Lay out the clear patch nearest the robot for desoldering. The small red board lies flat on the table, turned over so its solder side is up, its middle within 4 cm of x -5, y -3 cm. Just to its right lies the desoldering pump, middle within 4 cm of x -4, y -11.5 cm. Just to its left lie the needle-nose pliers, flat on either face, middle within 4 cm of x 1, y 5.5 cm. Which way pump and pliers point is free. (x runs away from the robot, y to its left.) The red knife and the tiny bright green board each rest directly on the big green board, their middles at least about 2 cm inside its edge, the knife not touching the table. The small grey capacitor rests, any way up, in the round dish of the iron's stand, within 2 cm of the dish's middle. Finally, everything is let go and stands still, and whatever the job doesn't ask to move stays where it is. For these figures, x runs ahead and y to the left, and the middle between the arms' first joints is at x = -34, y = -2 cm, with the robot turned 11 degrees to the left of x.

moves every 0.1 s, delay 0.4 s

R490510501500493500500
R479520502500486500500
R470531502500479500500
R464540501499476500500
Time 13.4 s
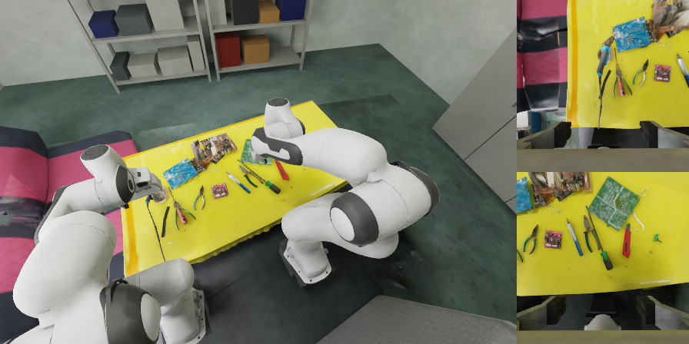C554 R517691405501600496591501542079e563601304 L388688351499600501591500542079e435602245

R463545501498475500500
R464546502498475500500
R465545502498475500500
R465544502498475500500
R465542502498475499500
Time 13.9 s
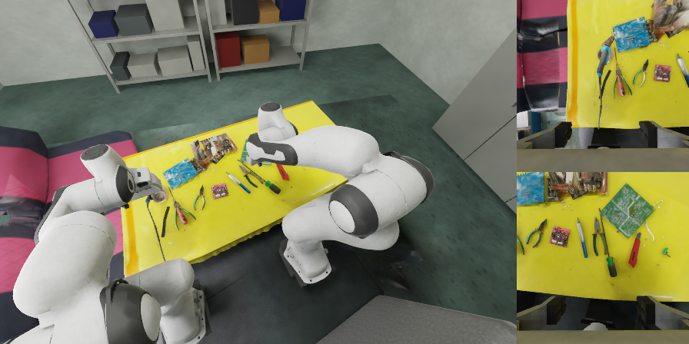C554 R508697406501600500580500560079e561599311 L388688351499600501591500542078e435602245

R464541503498475499500
R462540505498475499500
R462540506498474500500
R462541506498474500500
R462541506498475499500
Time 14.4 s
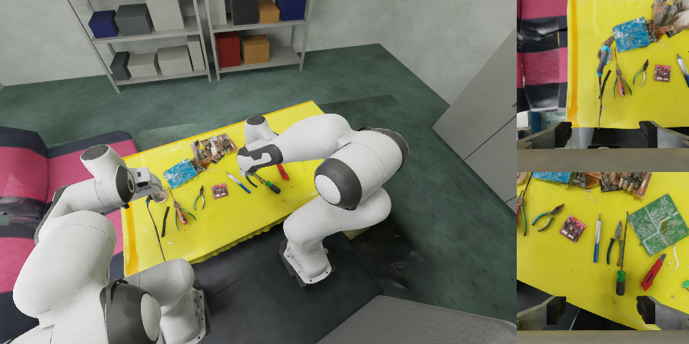C554 R496711406501600500557499582079e553596326 L388688351499600501591500542078e435602245

R461542506498475499500
R461542506498475499500
R461542507499474499500
R462543507499474499500
R462543507499474499500
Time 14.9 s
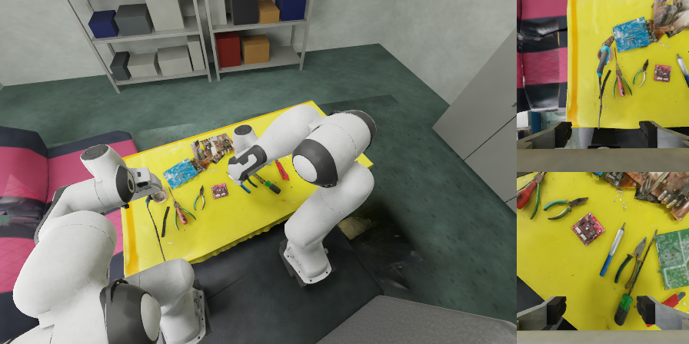C554 R483723407500600500529500596079e541597341 L388688351499600501591500542078e435602245

R462543507499475499500
R472533506499482499500
R474530506500483499500
R476526505500484500500
R476524504500484500500
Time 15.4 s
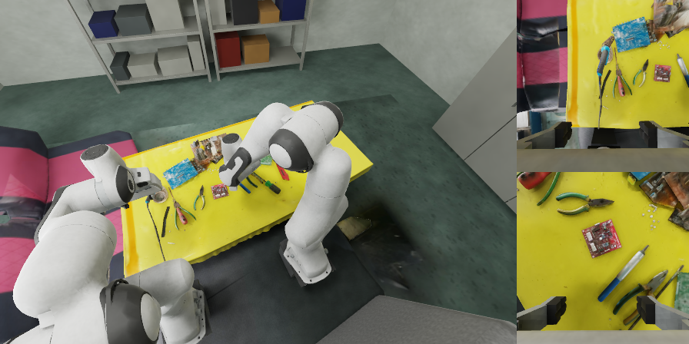C554 R471735408500600500501500600079e530601352 L388688351499600501591500542078e435602245

R481519503500488500500
R483518503500490499500
R484516503500491499500
R485514503500492499500
R486514503500493499500
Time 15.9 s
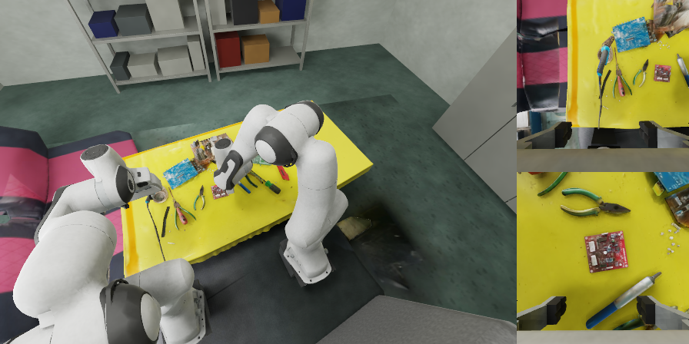C554 R461744409499600500480500598079e521607361 L388688351499600501591500542078e435602245

R488513503500494499500
R489513502500494499500
R489513502499494499500
R489513502499494499500
R492511502499495499500
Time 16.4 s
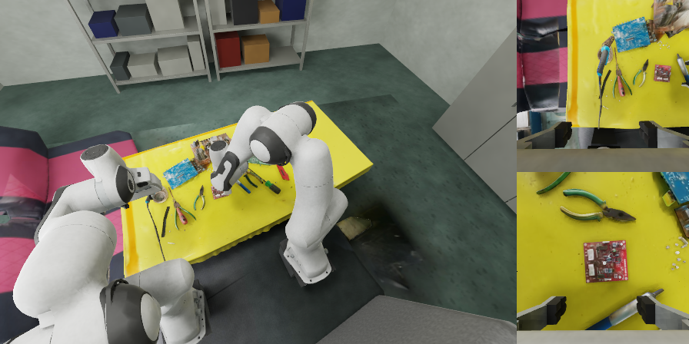C554 R457746410499600500473500596079e517609364 L388688351499600501591500542078e435602245

R495510502500496499500
R497508501
R498507501
R498507501
R498507501
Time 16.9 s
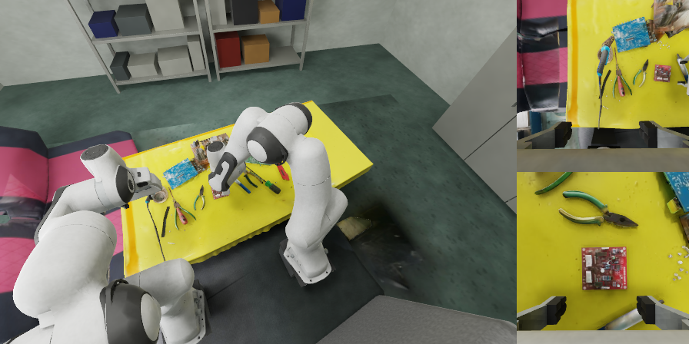C554 R454748410499600500470500595079e515611365 L388688351499600501591500542078e435602245

R499507501
R499505501
R500503501
hold
hold
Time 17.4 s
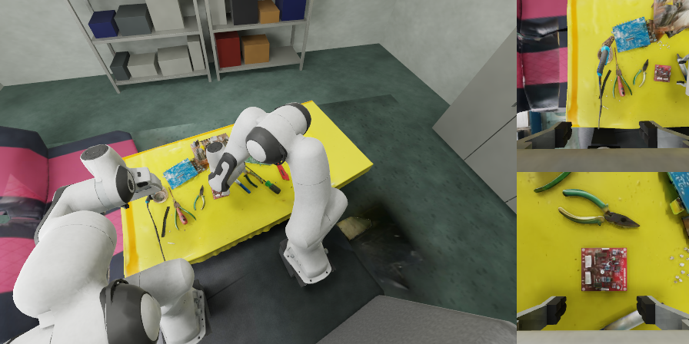C554 R453749410500600500468500595079e515612366 L388688351499600501591500542078e435602245

R501498501
hold
hold
hold
hold
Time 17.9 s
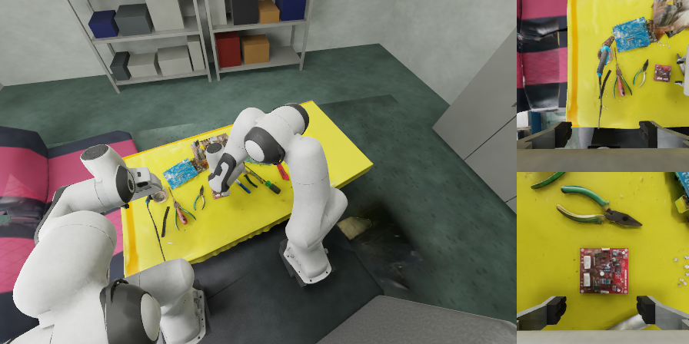C554 R453750410500600500467500594079e514613367 L388688351499600501591500542078e435602245

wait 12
R502500499
R502500499
R498510497
R495517496499501500500
R492523496
R491522498
R491524500
R491524502
R490522503
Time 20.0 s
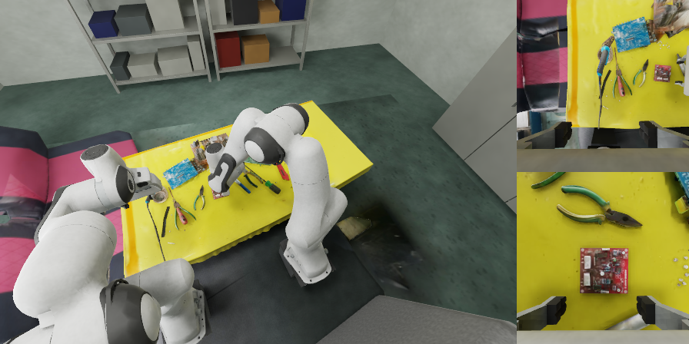C554 R453751410500600500467500594079e514613367 L388688351499600501591500542078e435602245

R489519504
R489517505
R490517505
R491516505
R491515505
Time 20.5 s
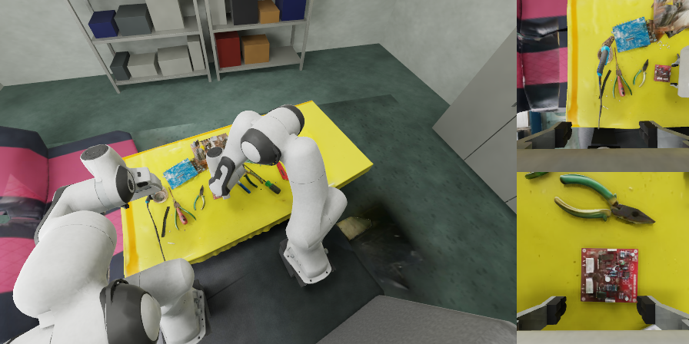C554 R453756408500600499466501594079e511615368 L388688351499600501591500542078e435602245

R491514505
R491513505
R491512505
R491512505
R491512505
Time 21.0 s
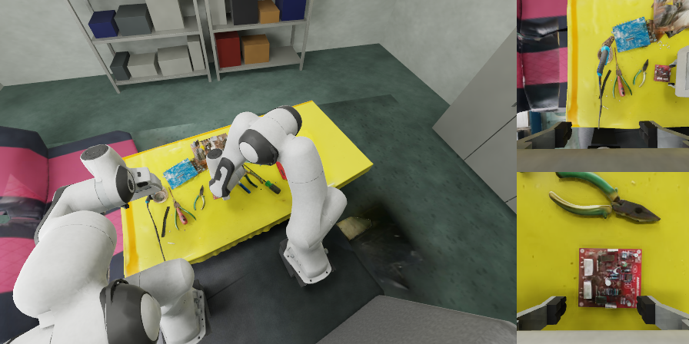C554 R453758408500600499466501594079e510617369 L388688351499600501591500542078e435602245

R491512505
R491512505
R491512505
R492512504
R494510503
R497506502
R499502501
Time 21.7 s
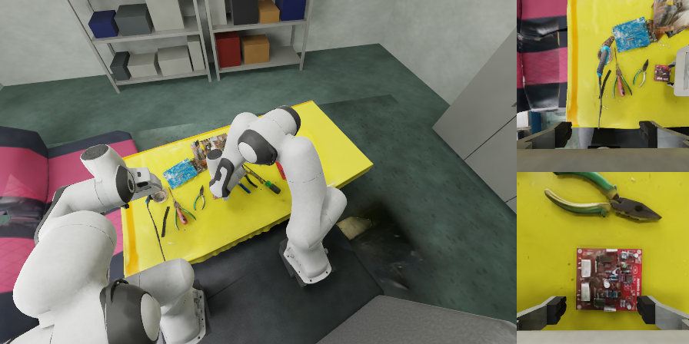C554 R452759409500600499467501594079e508618370 L388688351499600501591500542078e435602245

hold
R500498500
R500498500
R500498499
R500498499
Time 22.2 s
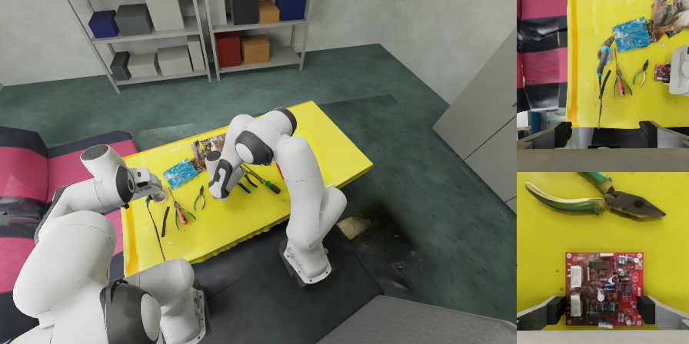C554 R450763409500600499468501595079e507621372 L388688351499600501591500542078e435602245

R500498499
R501498499
R501498500
R501498500
R501498500
R501498500
R501498500
R501498500
hold
hold
hold
R502500499
R502500499
R502500499
R502500499
R502500499
R502500499
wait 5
R500500500500500500478
R500500500500500500478
R500500500500500500491
R500500500500500500492
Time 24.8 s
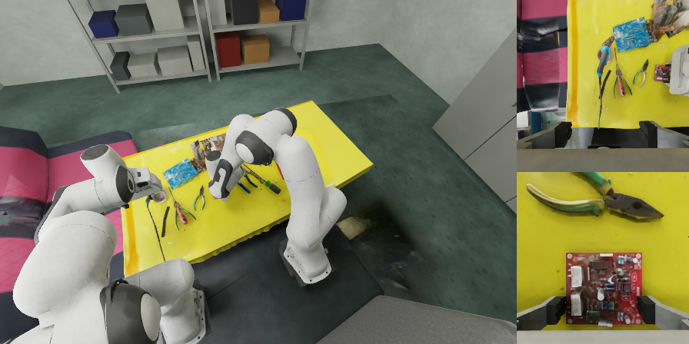C554 R450762409500600499468500595079e507620372 L388688351499600501591500542078e435602245

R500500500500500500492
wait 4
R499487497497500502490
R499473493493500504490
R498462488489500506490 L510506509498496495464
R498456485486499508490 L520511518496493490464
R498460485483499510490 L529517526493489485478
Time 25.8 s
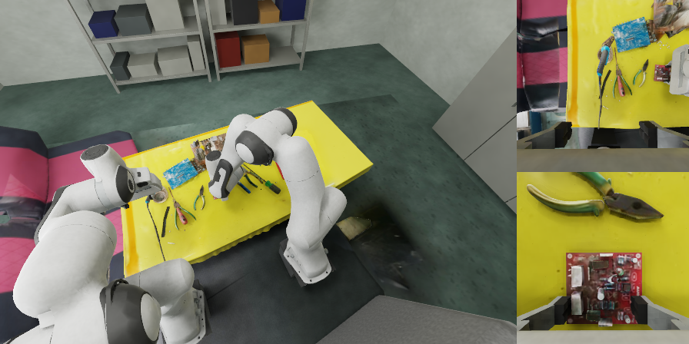C554 R450762409500600499468501595065e509619372 L388688351499600501591500542078e435602245

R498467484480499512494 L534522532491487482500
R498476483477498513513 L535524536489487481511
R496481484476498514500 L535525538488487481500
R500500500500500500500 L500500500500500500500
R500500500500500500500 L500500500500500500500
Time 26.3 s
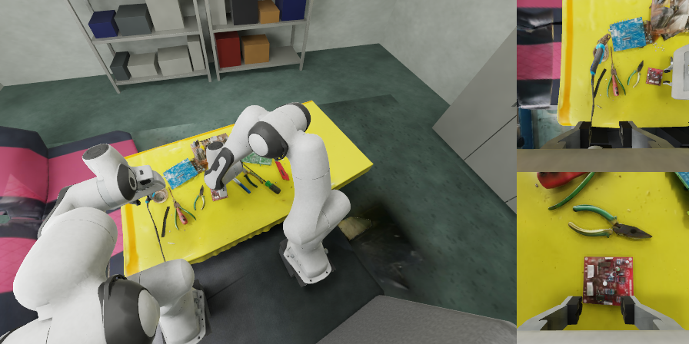C554 R450748405492598483468514594055e518614372 L394691354510600500587492548042e433601249

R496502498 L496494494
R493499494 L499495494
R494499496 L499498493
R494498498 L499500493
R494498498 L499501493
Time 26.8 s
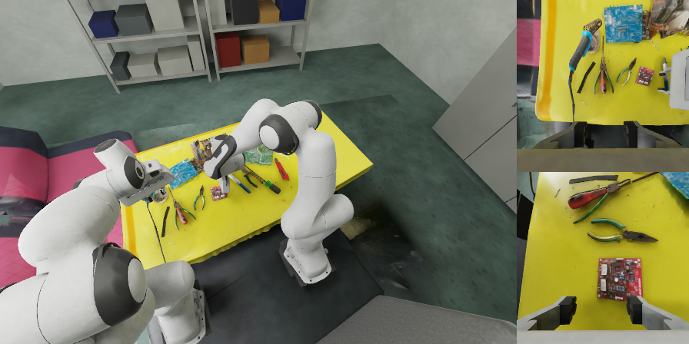C554 R452746403489595472465523591056e524612374 L399694361519598496583486554042e428597258

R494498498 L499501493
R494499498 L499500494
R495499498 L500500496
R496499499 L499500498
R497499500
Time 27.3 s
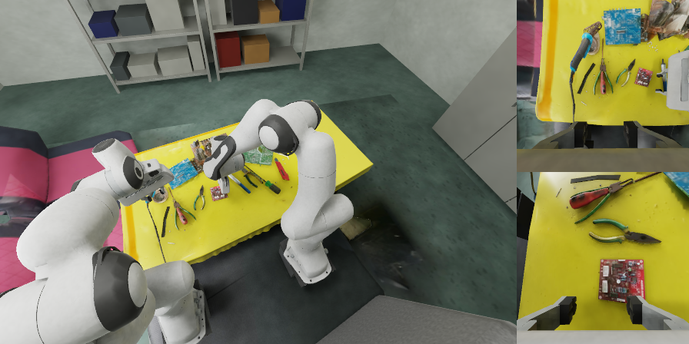C554 R452746403489595472465523591056e524612373 L399694360519598497583486554042e428598257

hold
hold
hold
hold
R500505504505500498522
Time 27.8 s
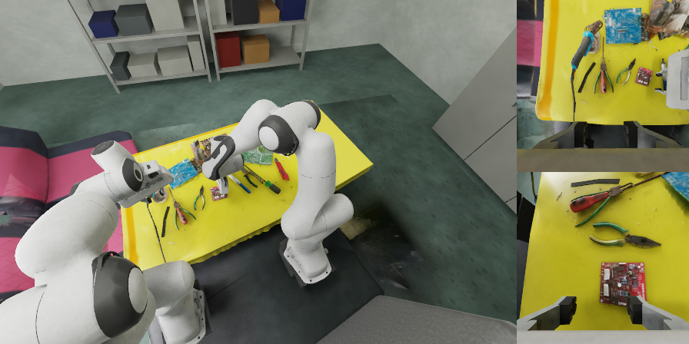C554 R450745402488595471466523591056e523612373 L400694359519598498583485554042e429598255

R501508507511501496522
R502512508514501494513
R503513506515502492500
R503512504514502493500
R504511505513502493500
